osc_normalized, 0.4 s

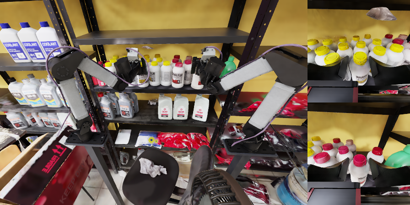R 369 -207 150, 98 -3 20, -4 -100 3, 69. L 389 158 142, 96 -19 20, -19 -98 -1, 70. Camera -416 -8 443, 80 9 -59, 9 -100 -3

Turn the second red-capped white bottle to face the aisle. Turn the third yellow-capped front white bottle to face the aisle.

[-0.013, -0.003, 0.004, 0.009, -0.042, 0.417, -0.61, -0.003, -0.008, 0.006, 0.002, 0.012, 0.270, -0.61]
